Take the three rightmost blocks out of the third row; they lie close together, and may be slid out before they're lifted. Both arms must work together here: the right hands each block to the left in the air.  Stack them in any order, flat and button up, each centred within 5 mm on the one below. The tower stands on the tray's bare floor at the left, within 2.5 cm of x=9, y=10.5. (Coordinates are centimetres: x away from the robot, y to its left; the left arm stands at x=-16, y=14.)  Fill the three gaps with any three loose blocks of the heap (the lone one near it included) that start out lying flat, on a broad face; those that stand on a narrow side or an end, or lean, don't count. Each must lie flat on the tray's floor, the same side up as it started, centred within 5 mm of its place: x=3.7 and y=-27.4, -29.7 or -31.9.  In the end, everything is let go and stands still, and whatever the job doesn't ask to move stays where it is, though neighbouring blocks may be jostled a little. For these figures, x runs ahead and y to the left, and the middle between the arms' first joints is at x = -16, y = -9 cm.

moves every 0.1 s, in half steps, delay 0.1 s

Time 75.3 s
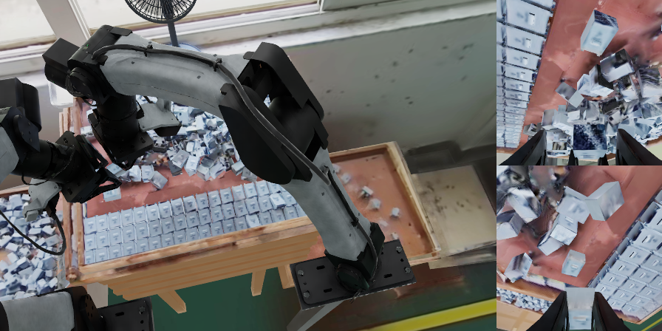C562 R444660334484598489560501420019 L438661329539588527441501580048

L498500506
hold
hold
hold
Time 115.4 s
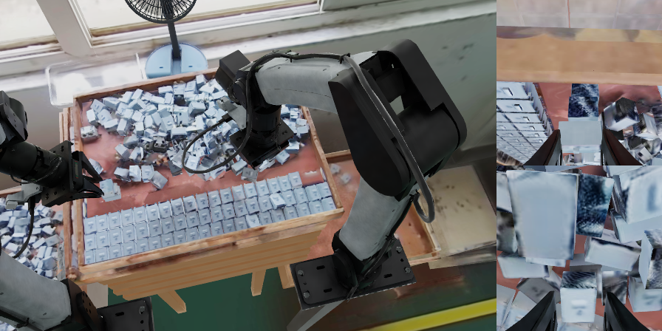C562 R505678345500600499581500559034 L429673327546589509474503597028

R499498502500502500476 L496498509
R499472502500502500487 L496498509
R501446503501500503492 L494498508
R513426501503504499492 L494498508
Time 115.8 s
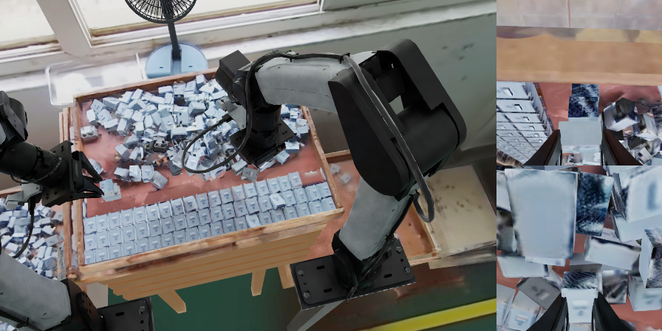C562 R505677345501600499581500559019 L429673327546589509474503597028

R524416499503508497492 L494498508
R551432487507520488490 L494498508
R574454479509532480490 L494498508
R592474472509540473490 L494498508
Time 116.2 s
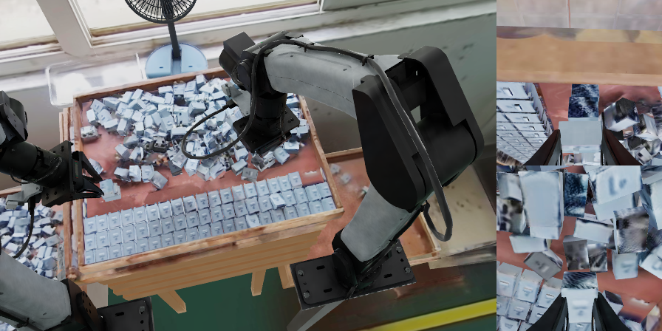C562 R509667345502600502585497552019 L429673327545589509474503597028

R605488468511544470490 L494498508
R603500472511546468490 L497498507
R592504478513542469490 L498498504
R566502489513532475490
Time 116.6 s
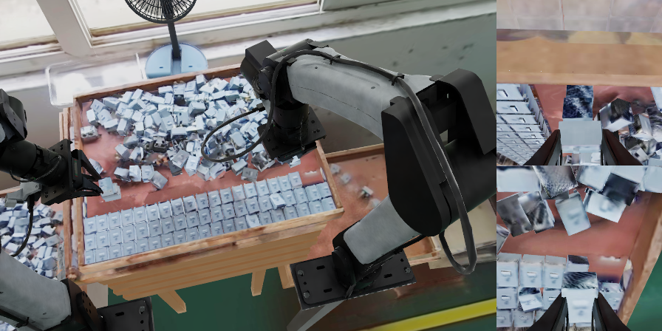C562 R523668341516599503593484533019 L429673328545589510474502597028

R550508495510520482490
R539510499508512490490
R535514500507508494490
R524508504508504497490
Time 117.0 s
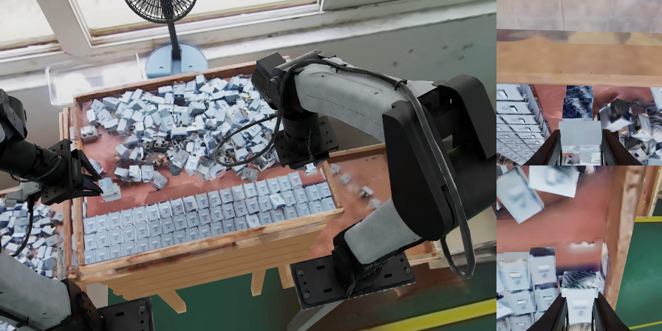C562 R529671339523597502594477524019 L429673328545589510474502597028

R514506508510500498490
R510506508510498498490
R510508508508498497490
R511508509507496499490
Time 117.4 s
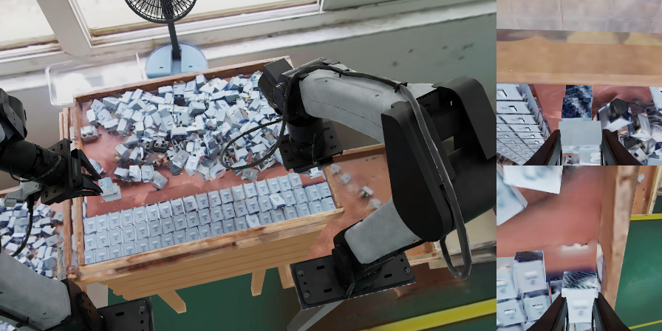C562 R531673339523597503595477522019 L429673328545589510474502597028

R511510509507496499490
R512512507505496498490
R508506506505496498490
R508500508505498498490
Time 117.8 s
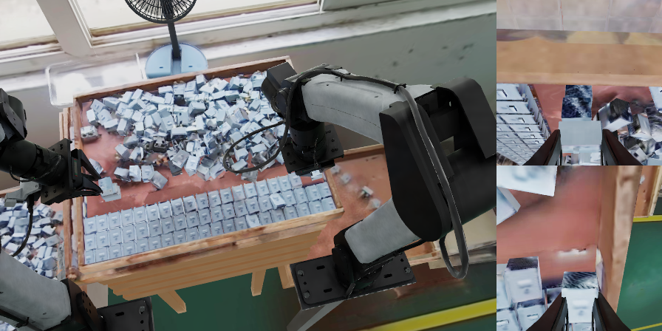C562 R531676339522597504595477522019 L429673328545589510474502597028

R507498505503498497490
R507498503504498495490
R507498503504496495490
R507498503504496495490
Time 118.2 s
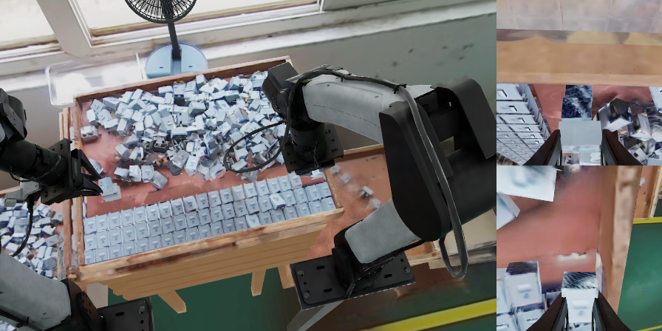C562 R531676339522597504595477522019 L429673328545589510474502597028

R507496503
R506496500
R506496500
R506496500
R507496503
R507494503
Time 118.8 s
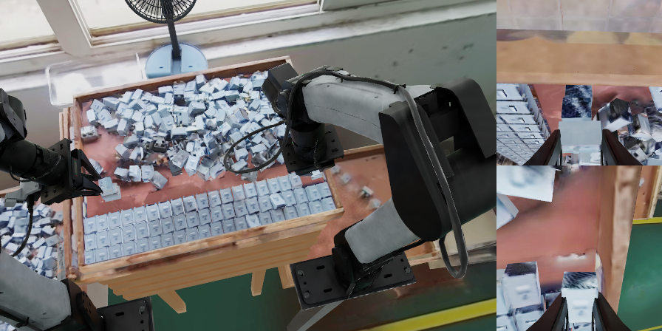C562 R532676339523597505595477522019 L429673328545589510474502597028

R506494502
R504496502
R504496502
R506502500 L502500501
R506506500 L504500500
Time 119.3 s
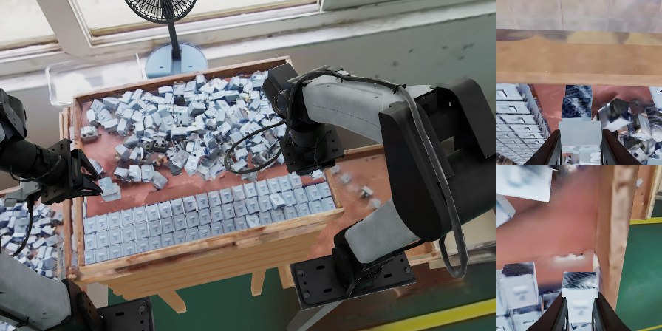C562 R532676340523597505595476522019 L429673328545589510474502597028

R506512500
R506514502
R505516504
R507516505
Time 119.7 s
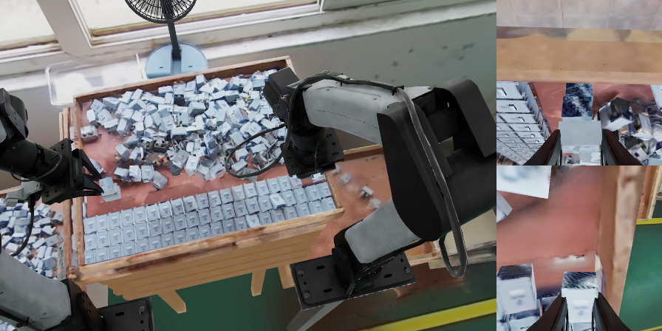C562 R532678339523597505595476522019 L429673328545589510474502597028

R507512505
R507512505
R507514503
R507512503
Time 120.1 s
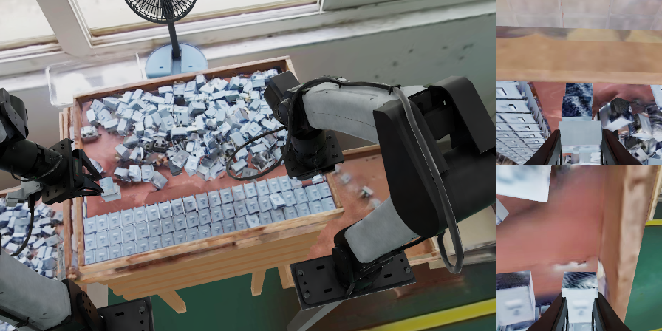C562 R532680339523597506595476522019 L429673328545589510474502597028

R506506502
R505502504
R506500502
R506500502
